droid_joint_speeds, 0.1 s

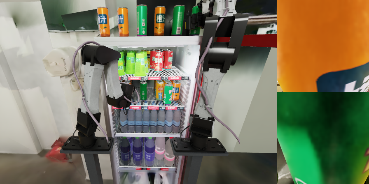R joints -25 80 108 -45 -37 -11, 372 -288 492, 94 24 -23, 25 -97 0, 79. L joints -33 107 23 60 -56 -20, 357 163 76, 88 42 -22, 42 -91 -2, 55. Camera -413 -2 428, 92 3 -38, 3 -100 -1

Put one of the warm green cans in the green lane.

[-0.02, 0.03, 0.06, -0.06, -0.04, -0.05, 0.15, 0.17, 0.50, 0.37, 0.23, 0.15, 0.10, 0.86]
